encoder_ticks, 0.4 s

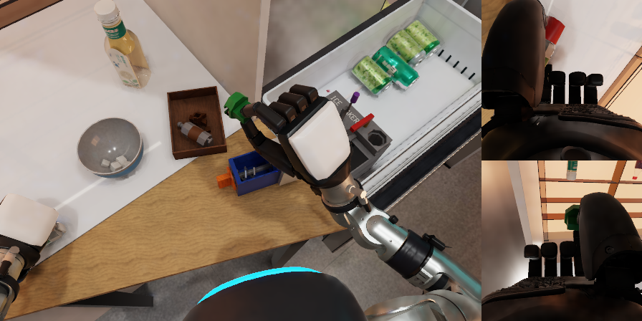R joints -7 -50 22 -27 -48 6 -48, 320 -52 213, 48 87 -4, 5 2 100, 11, tips -62 87 181, -68 116 186, -56 85 122, -74 95 117, -93 101 109. L joints 36 82 36 -10 50 -24 -15, 278 358 21, 18 32 -93, -86 51 1, 61, tips -25 -54 200, -27 -136 206, -29 -83 134, -49 -88 131, -70 -93 128. Camera 72 19 630, 40 -10 -91, -25 -97 0
1972,1483,2300,1738,1504,2117,1503,11,-62,87,181,-68,116,186,-56,85,122,-74,95,117,-93,101,109,2463,2985,2460,1932,2613,1770,1882,61,-25,-54,200,-27,-136,206,-29,-83,134,-49,-88,131,-70,-93,128

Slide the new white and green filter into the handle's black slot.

1972,1483,2300,1738,1504,2117,1503,0,-62,87,181,-67,115,186,-56,85,122,-74,95,117,-93,101,109,2253,3033,2216,1778,2478,2207,1590,57,-25,-54,200,-27,-136,206,-29,-83,134,-49,-88,131,-70,-93,128
